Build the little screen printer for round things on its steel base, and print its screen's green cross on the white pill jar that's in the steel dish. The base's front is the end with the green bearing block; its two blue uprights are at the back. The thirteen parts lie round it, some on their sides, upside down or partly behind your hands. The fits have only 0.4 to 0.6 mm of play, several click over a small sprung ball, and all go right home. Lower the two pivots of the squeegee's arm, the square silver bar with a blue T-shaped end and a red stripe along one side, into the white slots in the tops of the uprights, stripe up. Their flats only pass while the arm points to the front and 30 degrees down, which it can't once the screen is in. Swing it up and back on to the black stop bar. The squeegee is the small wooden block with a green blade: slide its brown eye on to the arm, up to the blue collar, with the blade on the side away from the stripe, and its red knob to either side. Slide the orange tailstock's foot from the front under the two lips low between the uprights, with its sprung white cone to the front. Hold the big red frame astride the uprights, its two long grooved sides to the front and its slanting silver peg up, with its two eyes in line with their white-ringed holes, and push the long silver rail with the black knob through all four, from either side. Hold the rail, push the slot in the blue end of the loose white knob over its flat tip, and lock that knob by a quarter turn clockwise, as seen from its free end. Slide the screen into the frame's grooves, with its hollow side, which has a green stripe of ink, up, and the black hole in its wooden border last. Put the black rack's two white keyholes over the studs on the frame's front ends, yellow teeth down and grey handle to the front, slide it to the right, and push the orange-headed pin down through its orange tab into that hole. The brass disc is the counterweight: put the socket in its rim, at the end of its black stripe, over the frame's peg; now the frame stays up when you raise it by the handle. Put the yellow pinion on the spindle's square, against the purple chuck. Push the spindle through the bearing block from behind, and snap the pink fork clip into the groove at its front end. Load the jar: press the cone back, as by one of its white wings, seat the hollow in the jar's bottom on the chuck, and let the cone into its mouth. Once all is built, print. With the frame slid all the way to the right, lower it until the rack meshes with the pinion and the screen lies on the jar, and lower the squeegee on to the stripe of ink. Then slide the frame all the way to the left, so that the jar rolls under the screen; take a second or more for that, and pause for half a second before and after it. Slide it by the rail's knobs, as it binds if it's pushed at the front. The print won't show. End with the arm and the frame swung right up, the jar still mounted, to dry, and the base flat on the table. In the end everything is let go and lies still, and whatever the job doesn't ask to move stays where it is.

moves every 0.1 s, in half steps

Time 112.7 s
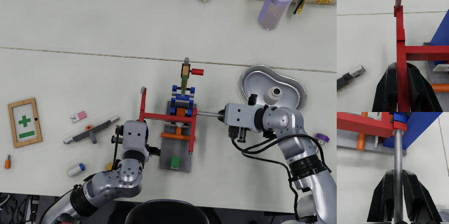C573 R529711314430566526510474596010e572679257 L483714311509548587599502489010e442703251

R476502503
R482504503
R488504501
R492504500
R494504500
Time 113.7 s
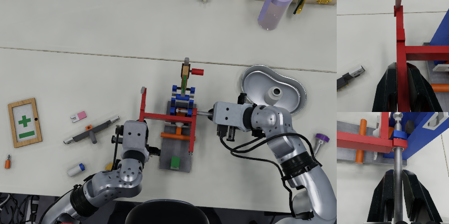C573 R523711314430566526511474596010e570679259 L484714311509548587599502489010e442703251

R488504503
R488502503
R488502501
R488502501
R486502501
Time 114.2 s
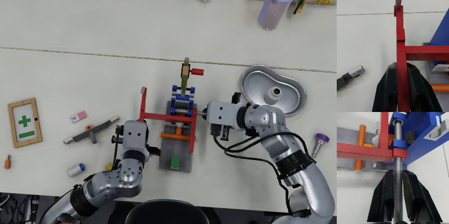C573 R520711315430566526511474596010e569680261 L484714311509548587599502489010e442703251

R488502501
R496502500
R498502500
hold
hold
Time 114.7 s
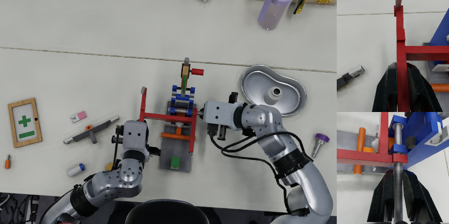C573 R518711315430567526511474596010e569680261 L484714311509548587599502489010e442703251

hold
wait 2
R500502502
R496502504500498502500
R496502504
hold
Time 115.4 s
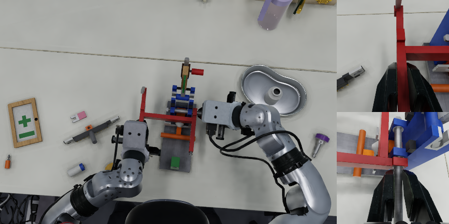C573 R518711315429566525510474596010e568681262 L484714311509548587599502489010e442703251

hold
hold
L498500502502502500491
L496502502
L494502502504500500491
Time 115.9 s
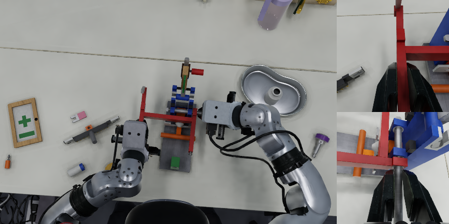C573 R517711315429566525510474596010e568681262 L484714311510547588599501488010e441703251

L494500500504500500491
R502500500500502498516 L494500500
R502500500500502498516 L496500500
R504502500498502498509
R506504502
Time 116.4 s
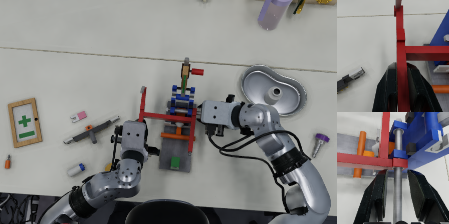C573 R517711315429566525509474596025e568681262 L483714311510546588599501488010e441703250

R506502502
R504502500
R504498498 L498500500500500500518
R506496498 L498500500500500500518
R508492496 L500498500500500498513
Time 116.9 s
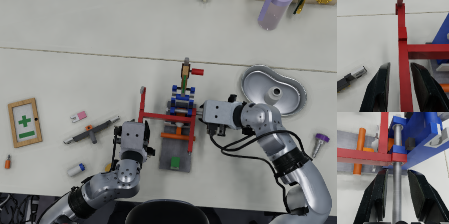C573 R518711315430567525510474596025e568680262 L482714311509546588599502488026e440703250

R506490496 L504496502
R512482493 L504496502
R520476491 L502496502
R541472486495496514500 L502496502
R559472483491494524500 L502498500
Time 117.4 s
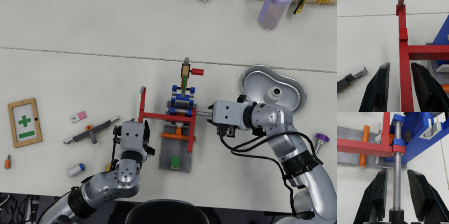C573 R524707313428566523509477597025e571678259 L482714311509546588599502488026e440703250

R548478490495496522500
R544484494499496520500
R544494494501494520500
R550498495501496520500
R538498498501498516500
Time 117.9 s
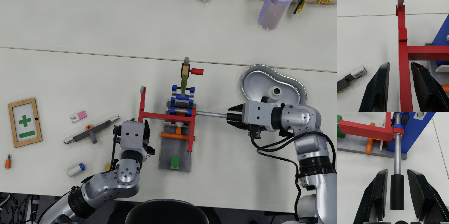C573 R535706312419556519509480598025e572679257 L482714311509546588599502489026e440703250

R530502498503498514514
R524506499505500512514
R522506499504500510508
R518506499502500508500
R516506499502500508500
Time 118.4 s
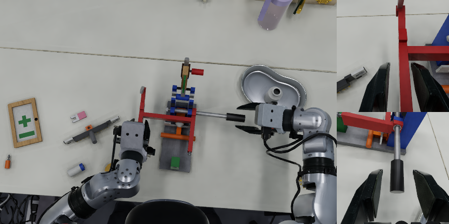C573 R540708311416550519509478597038e571681257 L482714311509546588599502489026e440703250

R516504501504500508500
R516502501504500508500
R512500501504500508500
R506500502
Re502490504
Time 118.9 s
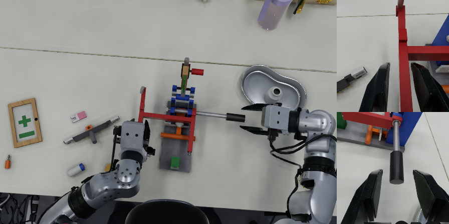C573 R542708312414547520510476597038e570682259 L482714311509546588599502489026e440703250

Re504490502
hold
hold
hold
hold
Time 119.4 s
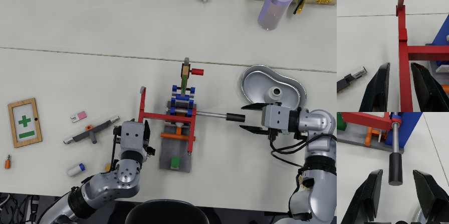C573 R542708312413546520510476597038e570681259 L482714311509546588599502489026e440703250

R492508500
R484514501
R480514501
R480514501
R488512501
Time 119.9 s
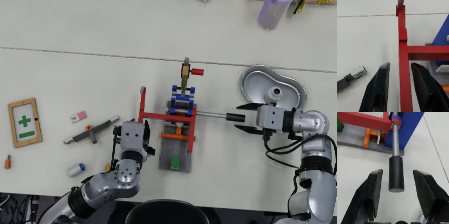C573 R539710312413545521511476596038e570682259 L482714311509546588599502489026e440703250

R490512501
R488512501
R490510501
R490508501
R490510501
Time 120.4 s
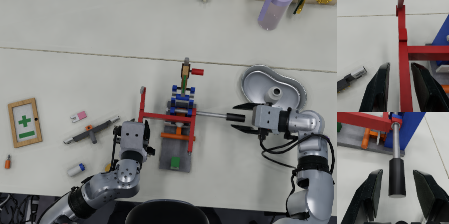C573 R538711313413545521511476596038e569683259 L482714311509546588599502489026e440703250

R490508501
R492506500
R496504500
R498504498
R498504498500500498494
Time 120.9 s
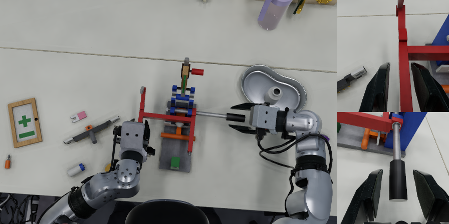C573 R537712313413545521511476596037e569683259 L482714311509546588599502489026e440703250

R498504498500500498494
R500502498500500498489
R502502500500500500489
R502502500500500500489
R500500500500500500489e502492502
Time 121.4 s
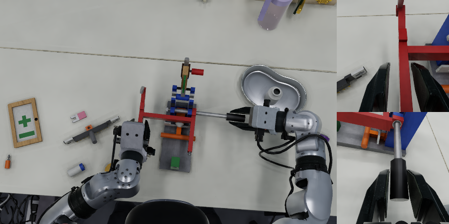C573 R537712313414546521511476596020e569683259 L482714311509546588599502489026e440703250

R498498500500500500489e504492502
R498498500500500502490
R498498500500500502494
R498498500500500502494
R498498502500500502494
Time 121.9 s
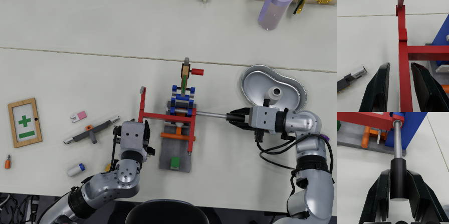C573 R537712313414546521511476597019e569683259 L482714311509546588599502489026e440703250

R498498500500500502504
hold
hold
hold
R494498502500500500507
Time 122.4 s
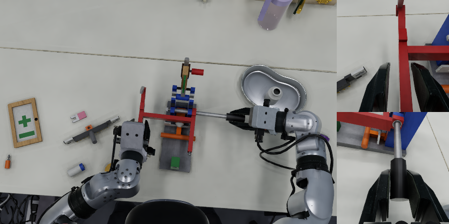C573 R537712313414546521511477597019e569683259 L482714311509546588599502488026e440703250

R488498503
R480498503
R474498503502498502500
R472500503
R468502504
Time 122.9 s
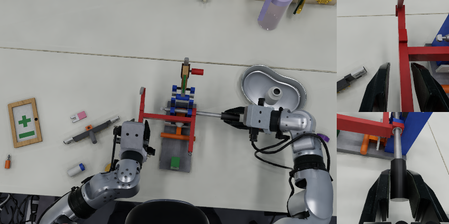C573 R532712313413545521511476597019e569682259 L482714311509546588599502488026e440703250

R464502504
R468504504
R476504503
R482504503
R484502503
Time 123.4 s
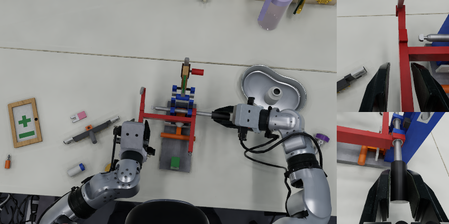C573 R527712314413544521511476596018e569683259 L482714311510546588599502488026e440703250

R482502503
R482502503
R488504503
R494504502
R500504502500500496500
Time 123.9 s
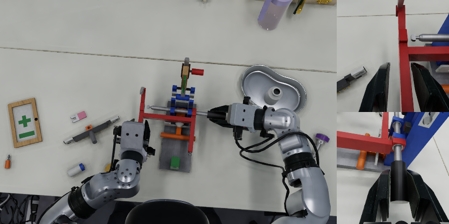C573 R524712314413544521511476597018e568683260 L483714311510546588599502488026e440703250

R502504502
R502504502
R504504502
R504504502
R504504502
R504504500
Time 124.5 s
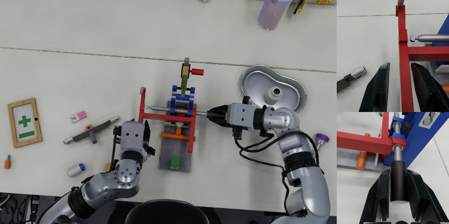C573 R524712314413545521510476597018e568683260 L483714311510546588599502488026e440703250

R502504500
R502504500
R502502500
hold
hold
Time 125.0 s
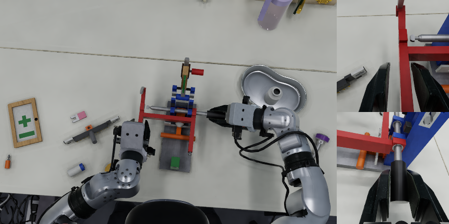C573 R524712314413546521510476597018e568683260 L483714311510546588599502488026e440703250

R502500502
hold
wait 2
R498500502
R496498502
R492498502
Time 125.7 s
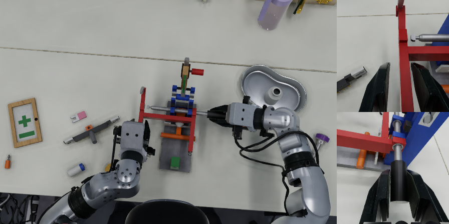C573 R525712314414546521511477597018e568683260 L483714311510546588599502488026e440703250

R488498501
R486498503
R484496503
R482498503
R478496503
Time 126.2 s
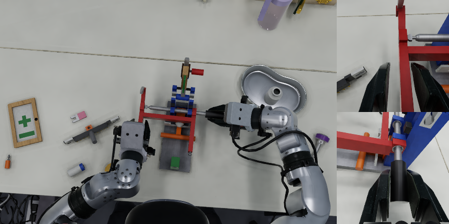C573 R523712315414547521511477597018e568683260 L483714311510546588599502488026e440703250

R482496501
R484496501
R490498503
R494498502
R494498502
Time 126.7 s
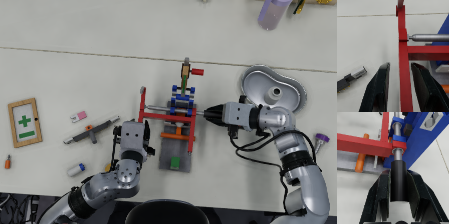C573 R522712315414547521510477597018e568683260 L483714311510546588599502488026e440703250

R494498500
R494498500
R494498502
R494498500
R494498500
R494498500
R496498500
R496498500
R496498500
R496498500
R496498500
R496498500
R500498500
R506498500
R512498499
R516498499
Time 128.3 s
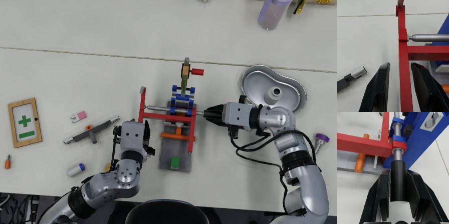C573 R523712315414546520510476597018e568683261 L483714311510546588599502488026e440703250

R516498499
R514498499
R512498499
R510498499
R510498499
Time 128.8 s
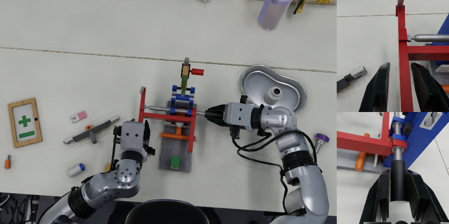C573 R523712315413546520510476597018e568683261 L483714311510546588599502488026e440703250

R510498499
R508498500
R504498500
hold
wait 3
R498496500
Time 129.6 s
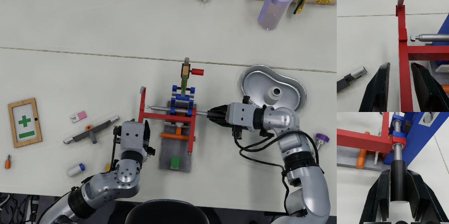C573 R525712314414546521510477597018e568683260 L483714311510546588599502488026e440703250

R500496502
R498496502
R496496502
R492496502
R490496503
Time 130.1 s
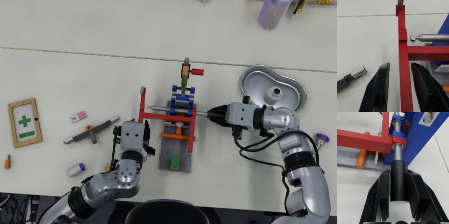C573 R524712314414546521511477597018e568683260 L483714311510546588599502488026e440703250

R488496501
R484496503
R482496503
R482496503
R480496503
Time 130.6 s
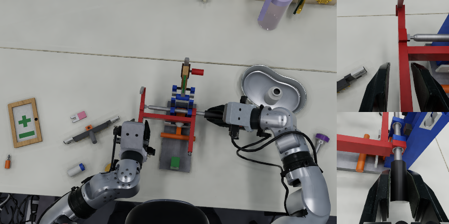C573 R523712314414546521511478597018e568683260 L483714311510546588599502488026e440703250

R484496503
R486496503
R490496503
R494498502
R494498502
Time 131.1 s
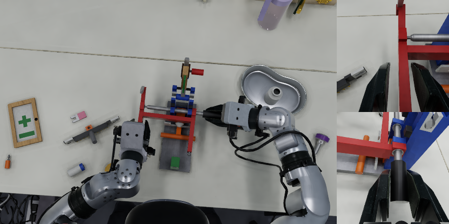C573 R522712315414546521511478597018e568683260 L483714311510546588599502488026e440703250

R496498502
R498498502
R498498502
R498496502
R498496502
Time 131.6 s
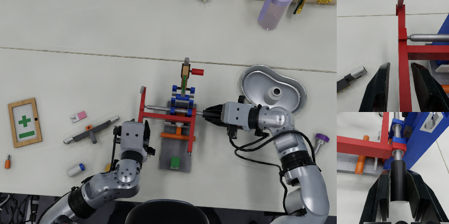C573 R522712315414546521511477597018e568683260 L483714311510546588599502488026e440703250

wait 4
R498500500
hold
R496502500
R494500500
R492500500
R492500498
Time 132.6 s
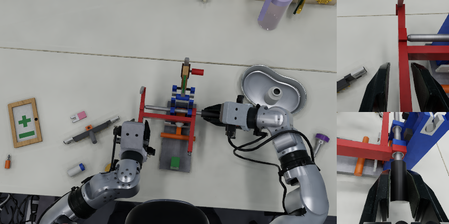C573 R521712315414546521511476597018e568683261 L483714311510546588599502488026e440703250

R490500501
R488500501
R488500501
R488500501
R488500501
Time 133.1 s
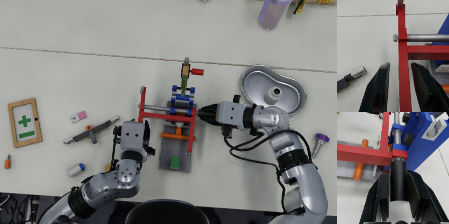C573 R519712315414546521511476597018e567683261 L483714311510546588599502488026e440703250

R488500501
R490500501
R494500498
R498502500
R502502500
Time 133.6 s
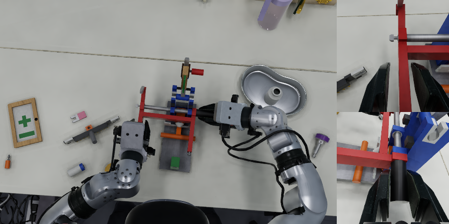C573 R518712315414546521511476597018e567683261 L483714311510546588599502488026e440703250

hold
hold
hold
hold
L500496494
L497494486
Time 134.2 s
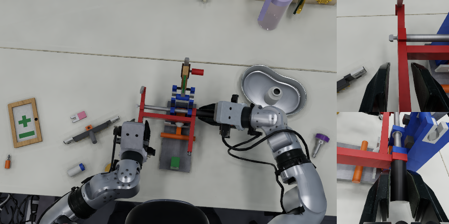C573 R518712315414546521511476597018e567683261 L483714311510546588599501488026e440702250

L496480464
L493470446
L487468449498516504500
L484472459494532506500
L476480467490540506500
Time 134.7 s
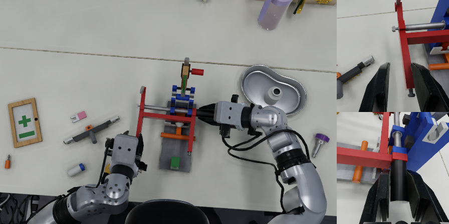C573 R518712315414546521511476597018e567683261 L479709301517549586597505477026e432697245

L476482469490544503500
L471484473490542503500
L469480480494542502500
L465480484496542500507
L457480490498542502507
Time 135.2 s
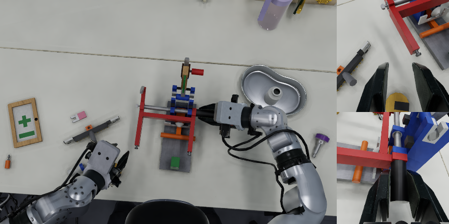C573 R518712315414546521511476597018e567683261 L472710292543560568584501446031e420677234

L450478499502542506507e490434454
L446480499504542508500e496452464
L440488495502542508505
L434492493503542510500
L427502490501540510500
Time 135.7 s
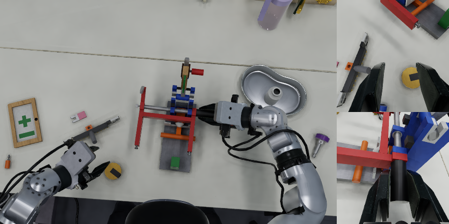C573 R518712315414546521510476597018e567683261 L461709288561563548561500421039e419668226

L423512486499540510500
L419522482497534510500
L421530480497528510500
L431528479496524508500
L445530485498514506500
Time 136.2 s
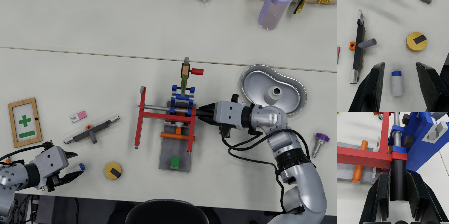C573 R518712315414546521510476597018e567683261 L447714284568567531541501409039e419669226

L455530488
L466528492
L472522495
L476518497
L478514497
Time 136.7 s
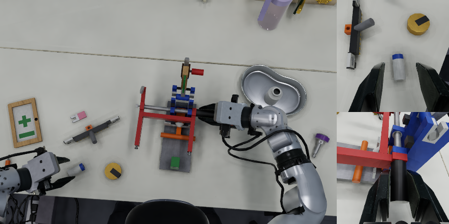C573 R518712315414546521510476597018e567683261 L442719282568568529539500408039e419672227

L478514497
L480512499
L480512499
L482510499
L486506499
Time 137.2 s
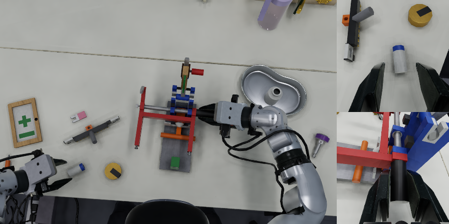C573 R518712315414546521510476597018e567683261 L440722281568568529539500408039e419674227

L488502501
L490498503
L490498503
L492498502
L492498502
L492498502
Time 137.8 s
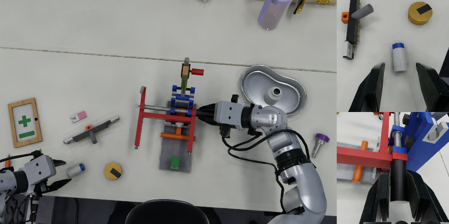C573 R518712315414546521510476597018e567683261 L439722281567568529539500408039e419674227

L494498502
L496498502
hold
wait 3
L510510503500494500500
L520520507500490500500
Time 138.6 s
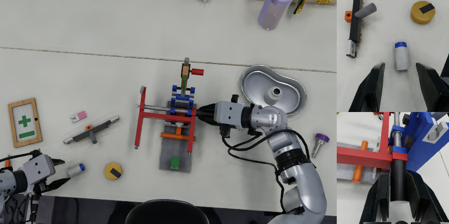C573 R518712315414546521510476597018e567683261 L439722282566568531541501409039e419674227

L528530507500488498500
L530534502498488498500
L524528503498492500500
L520524503
L514518501
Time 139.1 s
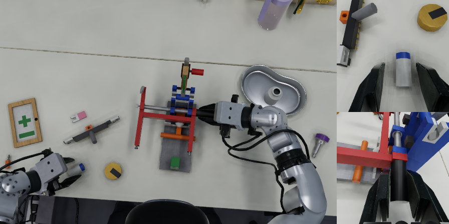C573 R518712315414546521510476597018e567683261 L444727284564568536547502412039e420677227

L512516499
L510512497
L510510497
L508508496
L506506496
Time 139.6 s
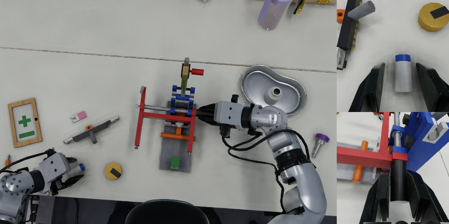C573 R518712315414546521510476597018e567683261 L445728284564568536547501412039e420678227

L504504498500502500461
L504504498500502500461
L504504498498500498476
L504504496498500498483
L502504496498500500483
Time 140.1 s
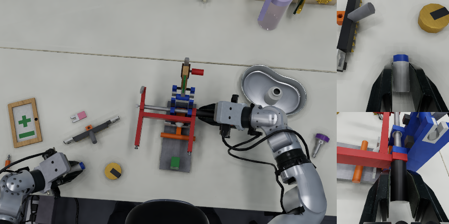C573 R518712315414546521510476597018e567683261 L445728284564568536547502412017e420678227

L500504496498500500483
L502496496
L502488496
L500466498
L498444504
L503450510
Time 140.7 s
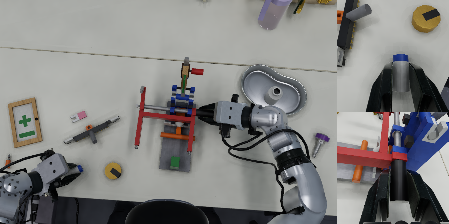C573 R518712315414546521510476597018e567683261 L445725282563570533547499412017e420674226

L505468514506500498490
L503484512
L500488508
L500488508
L500488508
